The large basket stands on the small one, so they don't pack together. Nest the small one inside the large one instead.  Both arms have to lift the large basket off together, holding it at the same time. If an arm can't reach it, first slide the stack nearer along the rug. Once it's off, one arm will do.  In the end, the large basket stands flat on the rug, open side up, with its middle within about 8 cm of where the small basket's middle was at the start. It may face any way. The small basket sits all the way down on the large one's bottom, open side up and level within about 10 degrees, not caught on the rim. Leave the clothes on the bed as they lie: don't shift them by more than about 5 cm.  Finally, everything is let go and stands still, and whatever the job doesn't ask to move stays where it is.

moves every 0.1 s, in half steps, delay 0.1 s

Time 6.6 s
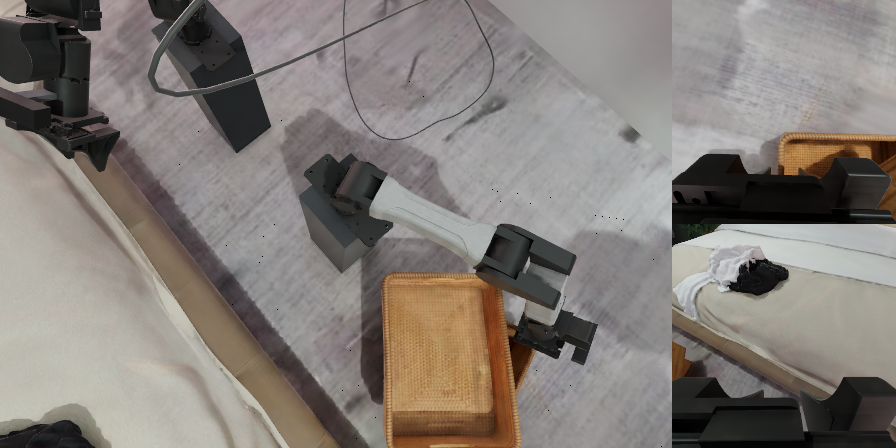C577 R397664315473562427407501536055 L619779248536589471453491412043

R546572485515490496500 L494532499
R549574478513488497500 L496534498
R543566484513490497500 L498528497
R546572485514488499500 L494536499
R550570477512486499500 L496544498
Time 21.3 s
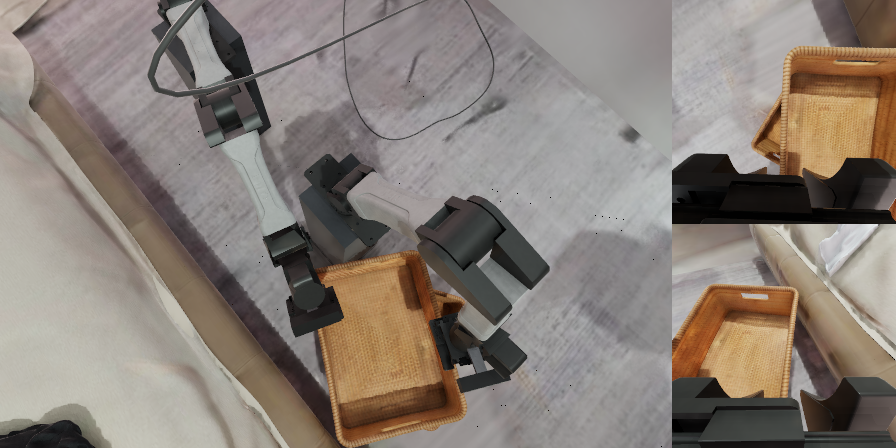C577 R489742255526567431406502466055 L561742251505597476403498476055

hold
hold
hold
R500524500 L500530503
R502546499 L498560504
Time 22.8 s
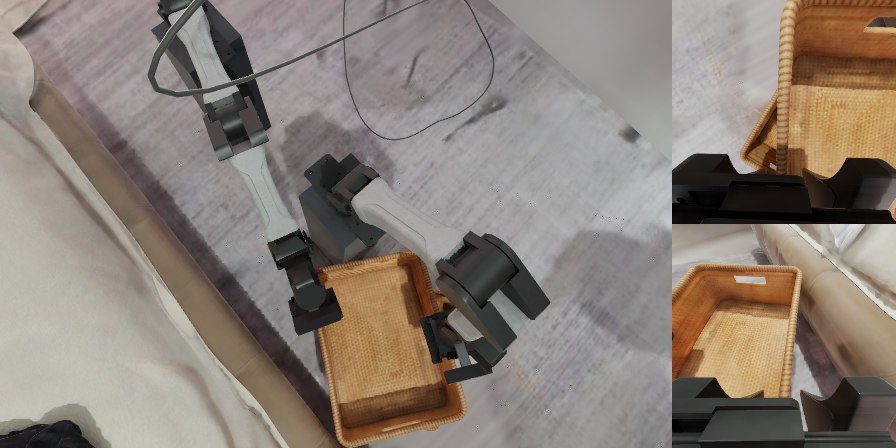C577 R489757256526568431406501466055 L559762253504597478403498476055

R502502493 L507512500
R503500490 L507516500
R504504492 L504518499
R501506494 L503516500
R500506497 L504508499
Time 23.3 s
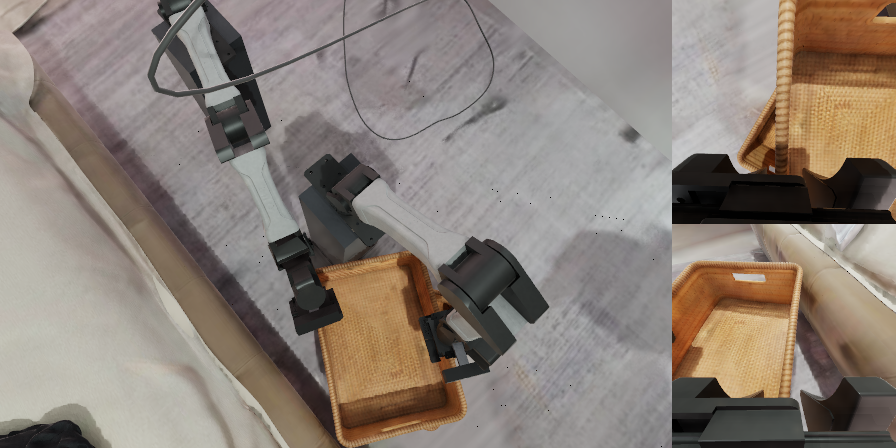C577 R489759255526567430406501466055 L559765253504597478403498476055

L507502500
R500496497 L509500498
R501492494 L508500497
R501492494497502500460 L506500498497500500460
R501494494497502500460 L504500499497500500460
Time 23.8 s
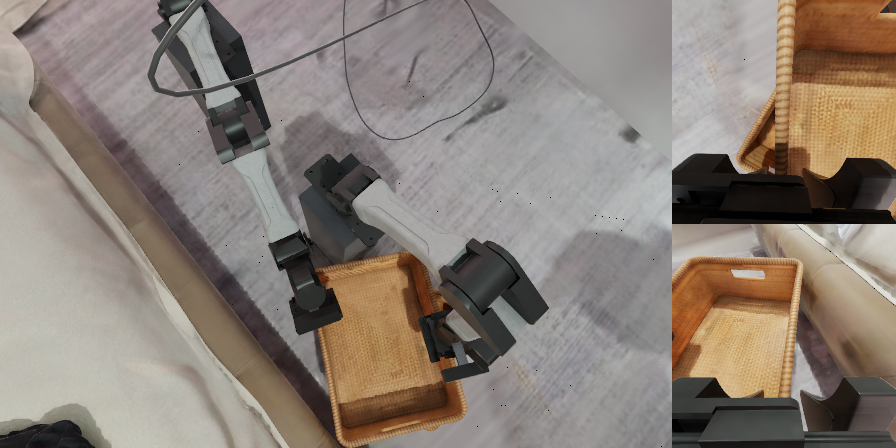C577 R489760255526567431406501466047 L560765253504597477403499476048

R502494496497500500461 L503500500497500500460
R502494496498500497482 L501500502500500500482
R503494498499498498489 L498502501500500500488
R504494499497496500490 L500502500500500500488
R504496499497496500490 L500500500500500500488
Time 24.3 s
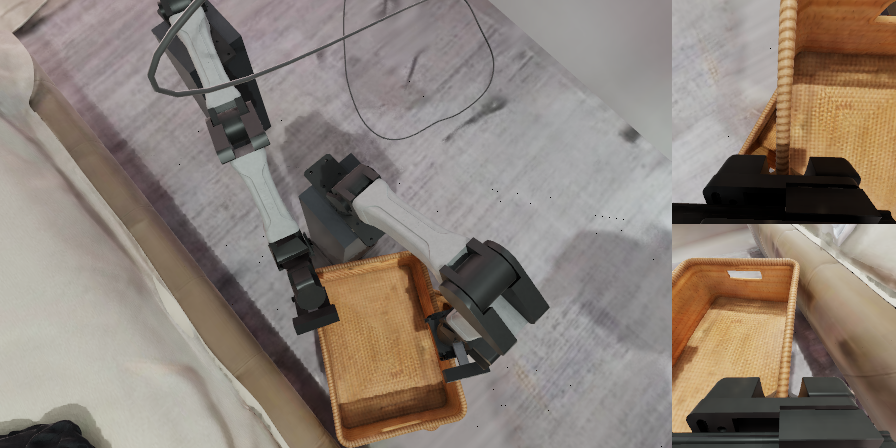C577 R488760255525567430405501468011 L560765252504597477403498476013

R504496499 L500500500
R504496502
R503496500
R504496502
R504496502
R504496502
R504496502
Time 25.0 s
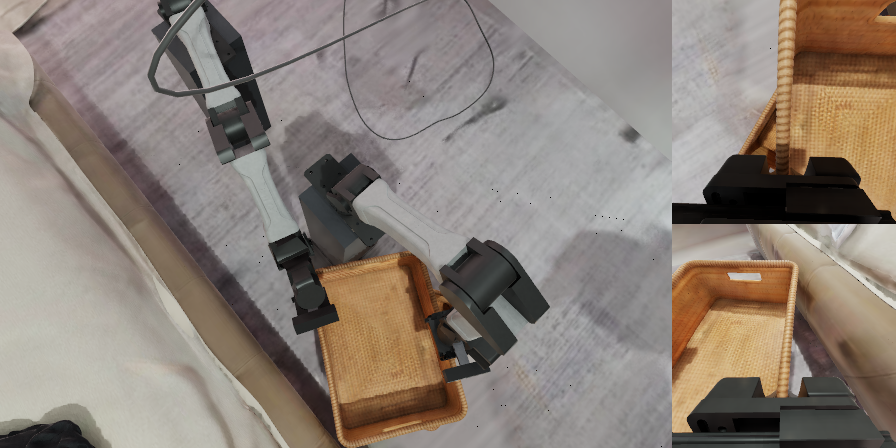C577 R488760255525566429405501468011 L560765252504597476403498476013

R504496502
R504496502
R503496500
R508488497 L505494496500500503490
R511480491 L510484493498500504490
R516466488 L510472487497502510490
R519452483 L517458482494502509490
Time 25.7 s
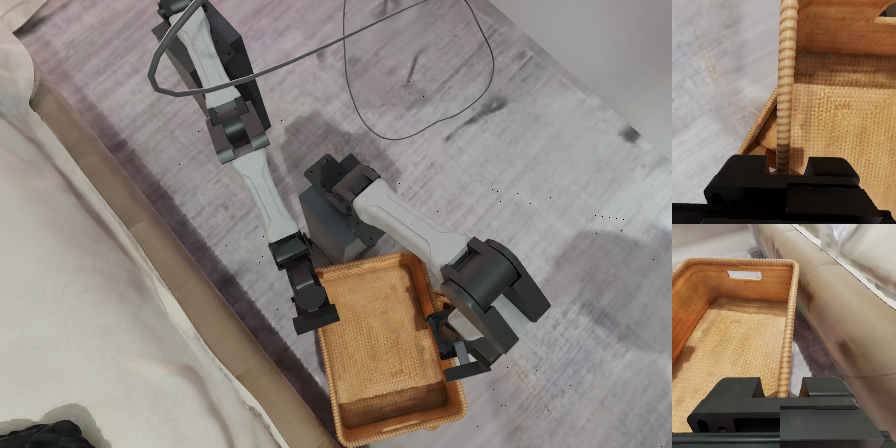C577 R488759255524568431406500467011 L559765253500597477403494475012

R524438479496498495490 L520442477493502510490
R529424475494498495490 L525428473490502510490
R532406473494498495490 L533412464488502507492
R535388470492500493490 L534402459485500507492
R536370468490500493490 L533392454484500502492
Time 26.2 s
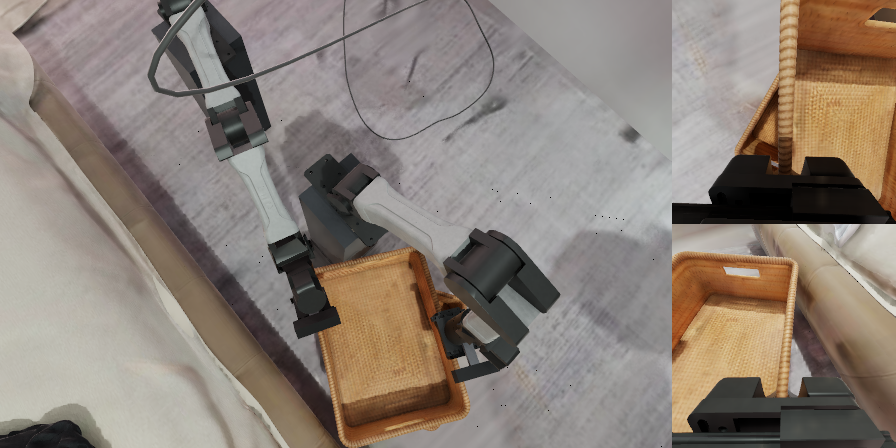C577 R488755255524571433406500466010 L560759255491598482404486476009

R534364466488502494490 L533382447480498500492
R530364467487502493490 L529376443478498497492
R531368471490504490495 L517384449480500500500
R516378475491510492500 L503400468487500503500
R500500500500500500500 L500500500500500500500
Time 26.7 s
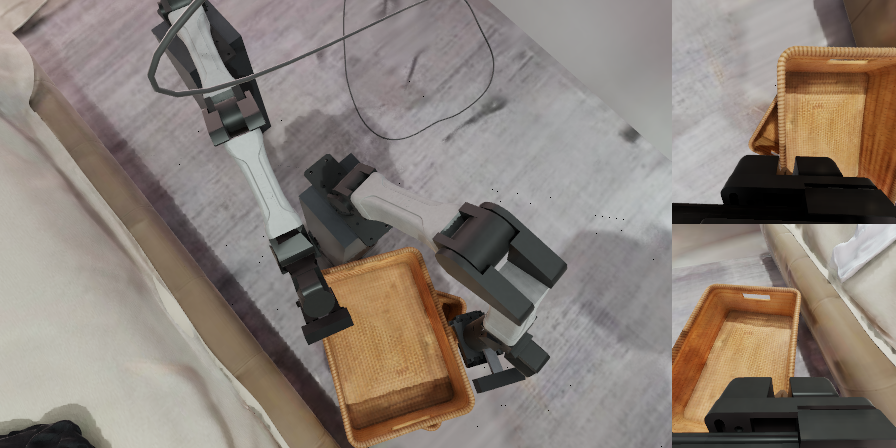C577 R494737253529569434409500459000 L564741252490597478404485476000

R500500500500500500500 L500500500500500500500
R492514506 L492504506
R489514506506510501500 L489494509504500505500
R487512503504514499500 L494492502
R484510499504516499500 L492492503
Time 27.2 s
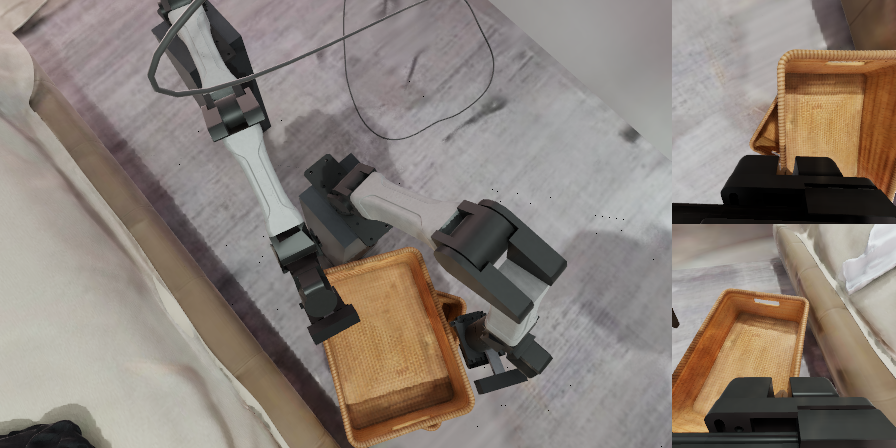C577 R496736253534568435412499453000 L565742251491597478404486476000

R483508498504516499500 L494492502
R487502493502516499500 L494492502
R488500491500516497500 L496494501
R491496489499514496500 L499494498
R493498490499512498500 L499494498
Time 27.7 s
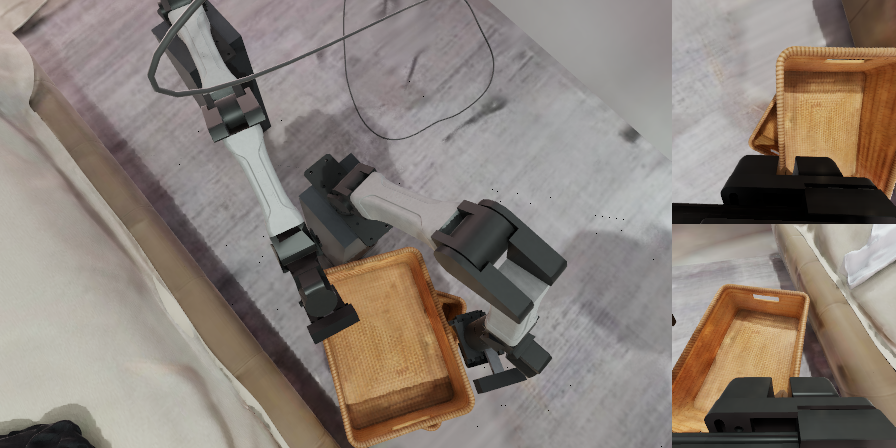C577 R496737254532570436411500455000 L564742252490597479404485476000

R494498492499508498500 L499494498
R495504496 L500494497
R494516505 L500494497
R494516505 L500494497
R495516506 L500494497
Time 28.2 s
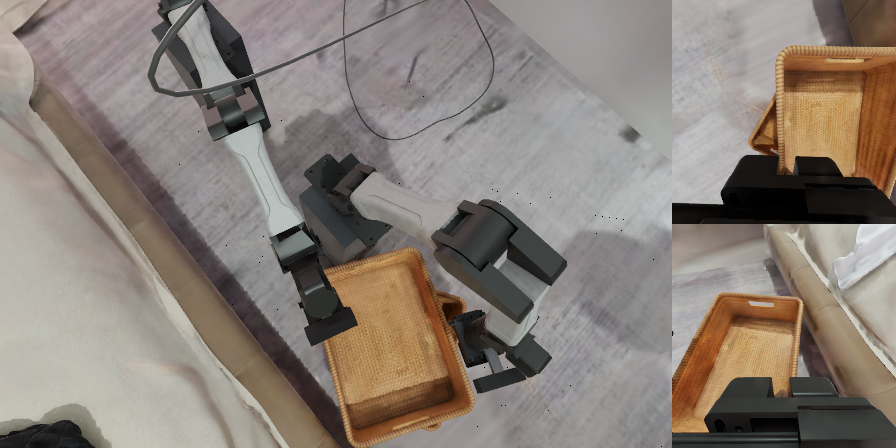C577 R495734253530568433409500459000 L564742252490597479404485476000

R487526510503502500540 L498496501498498494540
R480536513503506500540 L495500506497496490540
R471542522506510501540 L493504510499496486540
R472522516503512498525 L492506516501496484525
R475496504498512497508 L495506516502494483507
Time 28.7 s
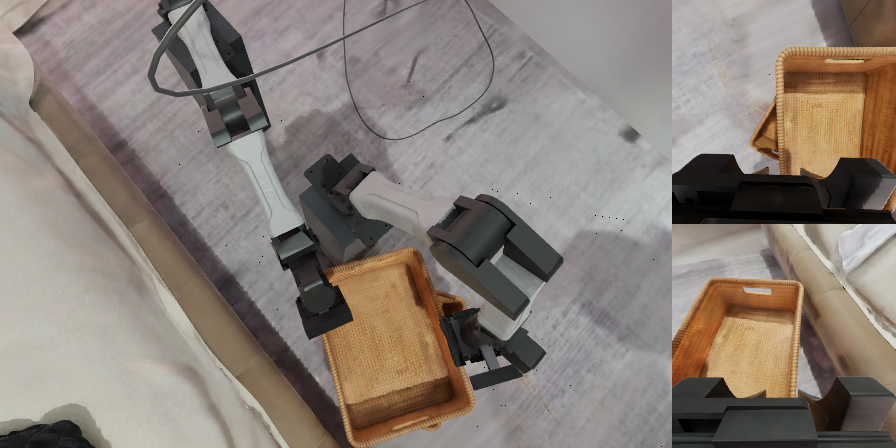C577 R492747258527571436408501462051 L563742253496597476404490476051

R477474493494512495500 L496506518502494483500
R485476481491510494500 L500534513503494488500
R493484475491506494500 L499562508504496492500
R501492474491504494500 L497572510506496498500
R500504480494502495500 L481586522511496504500
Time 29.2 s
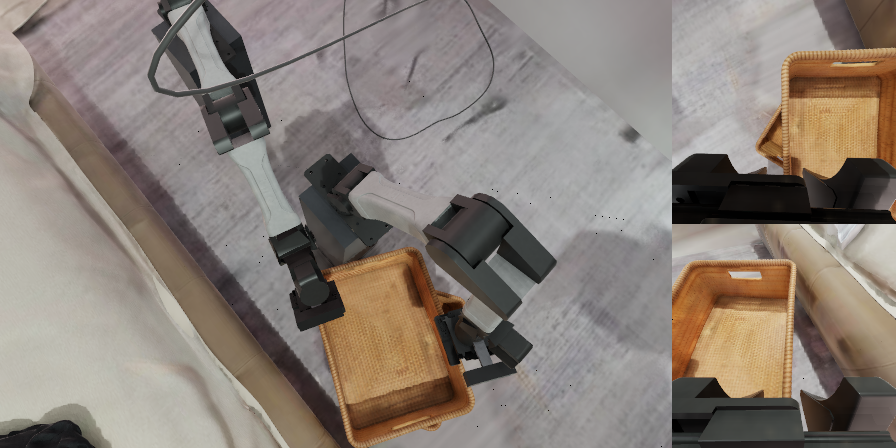C577 R490752259525570434406502466055 L563747253505596473403498474055

R497518487 L486578518508498504500
R495526496 L494564509506498501500
R493526498 L498556504
R495520494 L501550502
R497512487 L501544502
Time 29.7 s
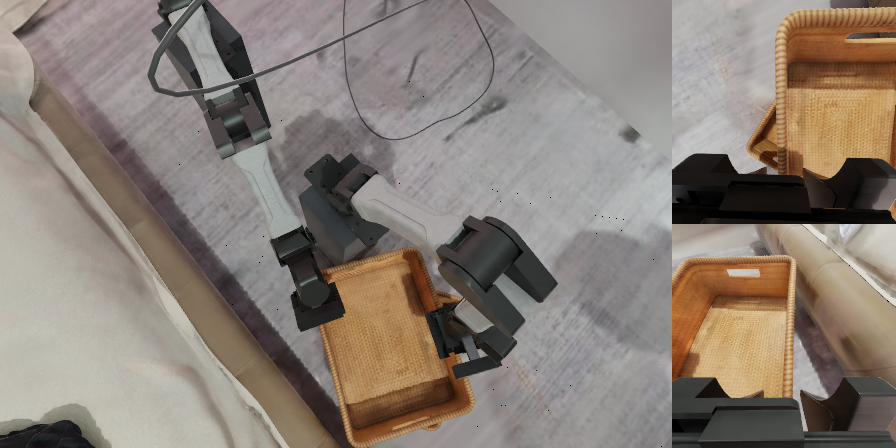C577 R490758259525570434406502466055 L562757255504597475404497474055

R499502486 L498536504
R497500487 L498534504
R497502490 L500534503
R496508491 L500538503
R495512494 L498540504
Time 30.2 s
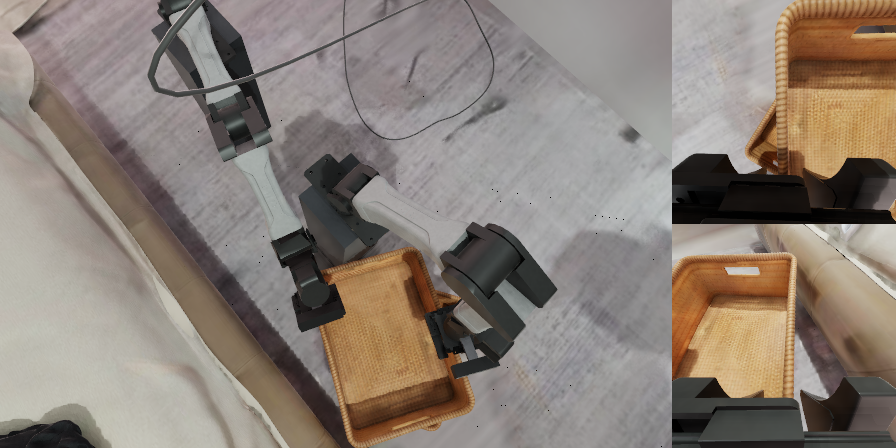C577 R490759258526569433406502466055 L562760255504597475404497474055

R494510495 L496536505
R495504494 L496530505
R496496491 L498524504
R497492490 L500522503
R497492490 L498522504
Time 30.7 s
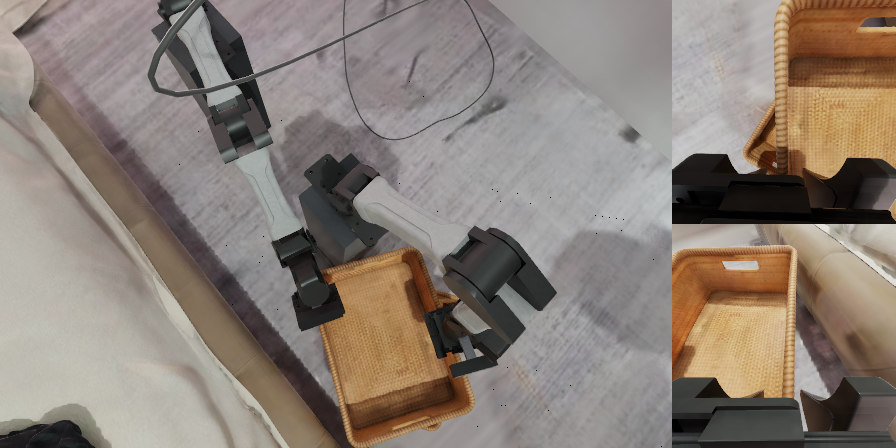C577 R490762259525570433406502466055 L562762255504597475404497474055

R497492490497500500460 L498524504503498500460
R497494490497500500460 L496520505504498502460
R496500495499500498460 L498512504503500500461
R498504501500500500481 L500504500502500499482
R506504505501496502493 L500502500502502499489
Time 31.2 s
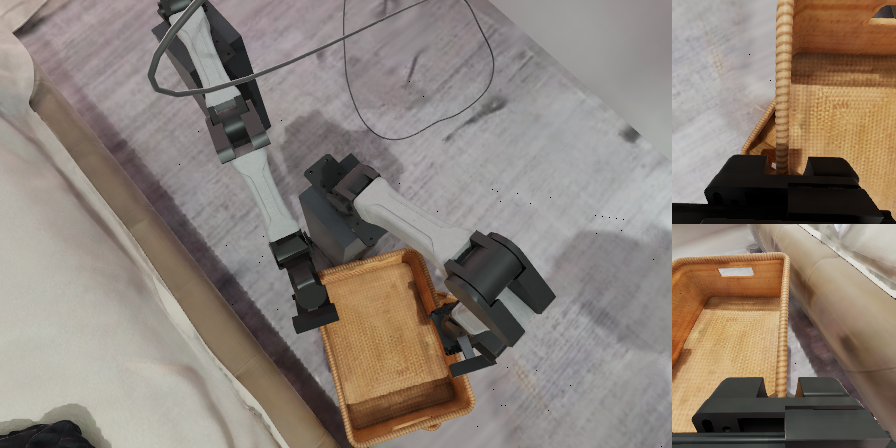C577 R489760257525569432405503469008 L562765255504597477404497471012

R506504505500496503493 L500502500502504499489
R504504505500496503493 L500502500500504500489
R501504504
R500504503
R500504503
R500504503
R500504503
R500504503
R500504503
R500504503
R500504503
R500504503
R502498499 L501496494
R501492494 L501490492500502503490
R501480489 L502480486
R502470486 L501468482496502505490
